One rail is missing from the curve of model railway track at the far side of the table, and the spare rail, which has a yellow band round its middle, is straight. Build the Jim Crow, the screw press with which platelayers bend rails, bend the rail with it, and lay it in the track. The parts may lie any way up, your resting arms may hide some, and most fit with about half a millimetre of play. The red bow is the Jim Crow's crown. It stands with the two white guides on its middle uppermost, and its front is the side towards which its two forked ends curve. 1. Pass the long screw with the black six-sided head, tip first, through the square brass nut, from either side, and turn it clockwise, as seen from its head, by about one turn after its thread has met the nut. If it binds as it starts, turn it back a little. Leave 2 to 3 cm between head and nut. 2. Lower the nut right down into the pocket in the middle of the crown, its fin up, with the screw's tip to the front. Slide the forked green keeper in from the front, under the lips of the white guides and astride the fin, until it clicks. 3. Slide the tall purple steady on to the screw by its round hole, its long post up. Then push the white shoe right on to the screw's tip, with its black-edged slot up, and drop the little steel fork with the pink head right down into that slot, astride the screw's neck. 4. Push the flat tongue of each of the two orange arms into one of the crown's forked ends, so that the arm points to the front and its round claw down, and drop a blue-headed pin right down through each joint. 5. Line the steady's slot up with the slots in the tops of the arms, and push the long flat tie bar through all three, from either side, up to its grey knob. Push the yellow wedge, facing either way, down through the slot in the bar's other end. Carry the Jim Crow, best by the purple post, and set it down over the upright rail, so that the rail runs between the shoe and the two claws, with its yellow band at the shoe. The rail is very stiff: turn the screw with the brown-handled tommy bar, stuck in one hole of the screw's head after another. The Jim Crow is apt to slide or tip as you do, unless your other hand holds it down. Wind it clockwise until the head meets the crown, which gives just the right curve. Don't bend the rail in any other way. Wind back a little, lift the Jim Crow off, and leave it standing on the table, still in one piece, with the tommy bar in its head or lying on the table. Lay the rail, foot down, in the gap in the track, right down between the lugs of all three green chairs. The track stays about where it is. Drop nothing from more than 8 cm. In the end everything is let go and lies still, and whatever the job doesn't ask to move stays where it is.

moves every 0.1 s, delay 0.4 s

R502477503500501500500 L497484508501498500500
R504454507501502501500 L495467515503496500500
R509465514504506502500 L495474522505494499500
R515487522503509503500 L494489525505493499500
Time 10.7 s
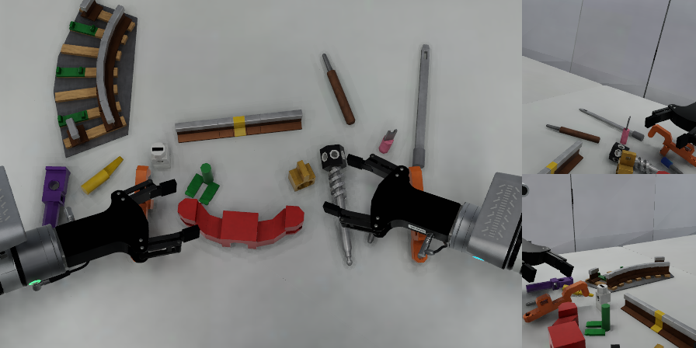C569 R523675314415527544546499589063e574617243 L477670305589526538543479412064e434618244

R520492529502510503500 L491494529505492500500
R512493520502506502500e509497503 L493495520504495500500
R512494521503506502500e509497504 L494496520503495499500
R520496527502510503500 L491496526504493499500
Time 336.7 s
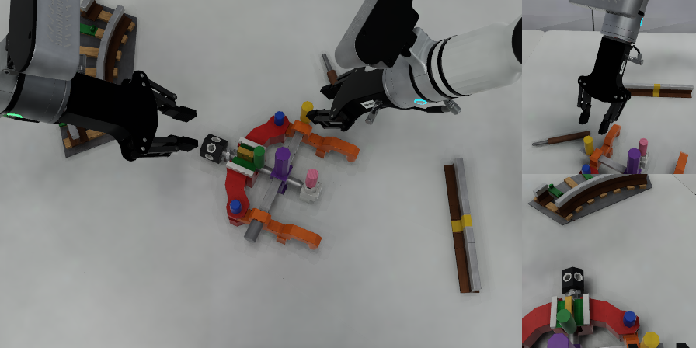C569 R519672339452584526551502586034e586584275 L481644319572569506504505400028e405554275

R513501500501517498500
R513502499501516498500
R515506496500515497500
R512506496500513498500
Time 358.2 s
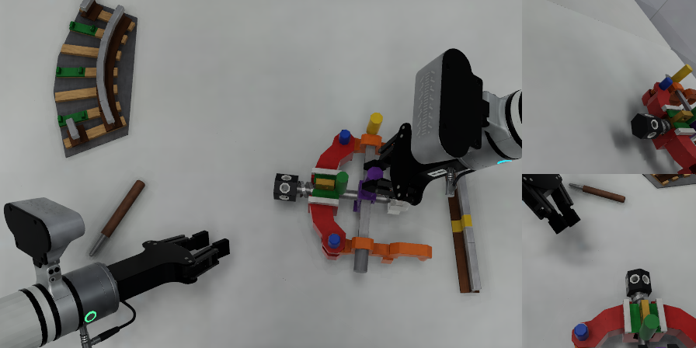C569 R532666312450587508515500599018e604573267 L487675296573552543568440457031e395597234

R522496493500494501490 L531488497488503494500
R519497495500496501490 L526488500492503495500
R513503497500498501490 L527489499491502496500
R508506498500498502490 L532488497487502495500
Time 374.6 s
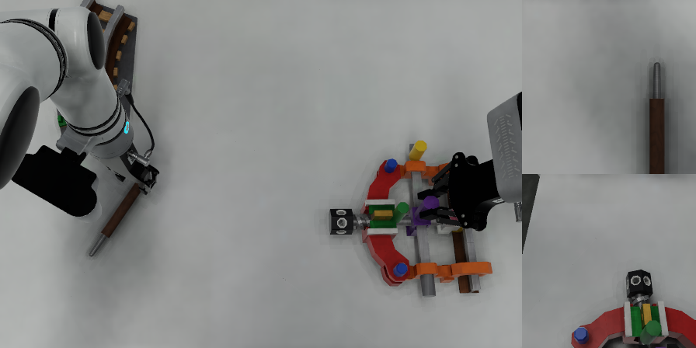C569 R549674306448585501500499600018e607580260 L457691321501600501414500551031e459568286

L499508498
L499508498
L499507499
L499505499500500500469
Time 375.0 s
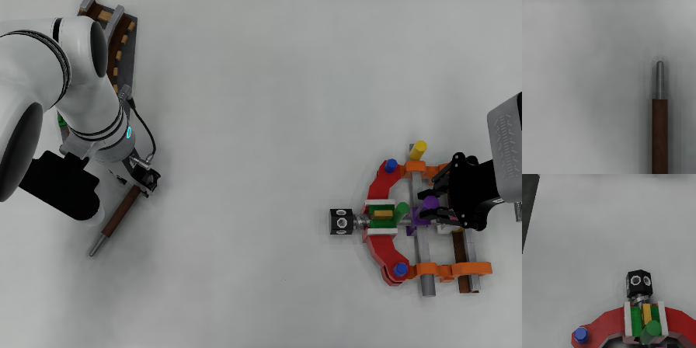C569 R549674306448585501500499600018e607580260 L457694321501600501414500551031e458571285

L499502498500500500469
L499501498500500500481
L500500499499500500489
L500500499499500500489
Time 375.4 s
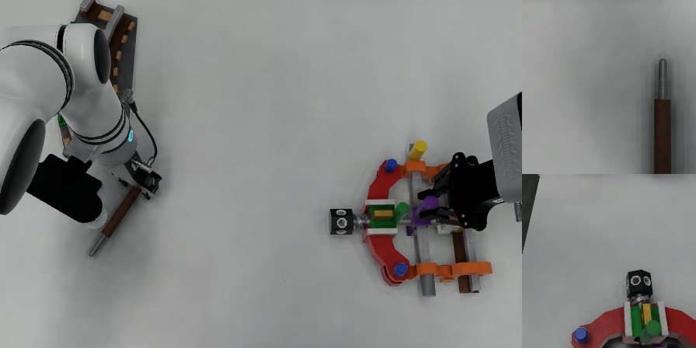C569 R549674306448585501500499600018e607580260 L457696321501600501414500551025e457574285

L499501499500500500489
L499501499
hold
hold
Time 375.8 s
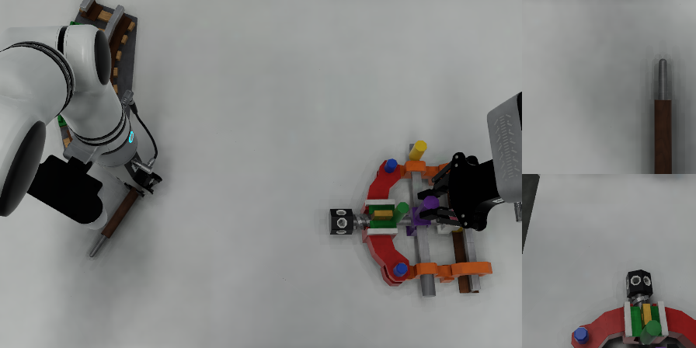C569 R549674306448585501500499600018e607580260 L457696321501600501414500551012e457575284

hold
hold
hold
hold
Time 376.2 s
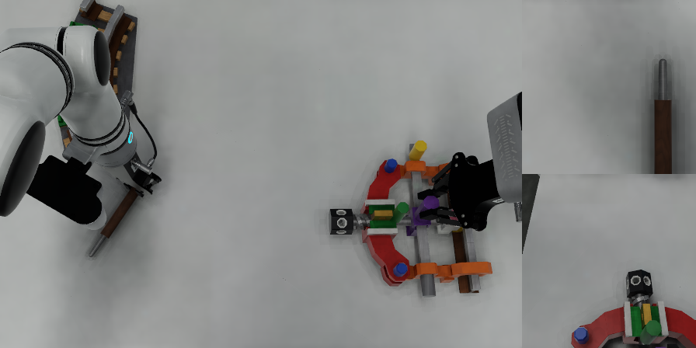C569 R549674306448585501500499600018e607580260 L457697321501600501414500551012e457574285

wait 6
R502502498 L505488500501501497490
R502502497 L510475501502501493490
R502502497 L519472508505500487490
R502502498 L526476514507500483490
R502502498 L527481511506499483490
R502502498 L527483510506498483490
R502502498 L528484509506497483490
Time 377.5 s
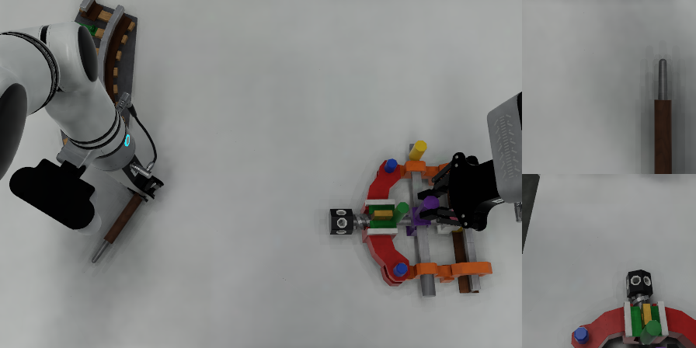C569 R549674306448585501500499600018e607580260 L461692319509600501416507553012e455568286

R502502498 L527485508506497484490
R502502498 L514491506503498491490
R502502498 L514492505503497491490
R502502498 L527487507506498486490
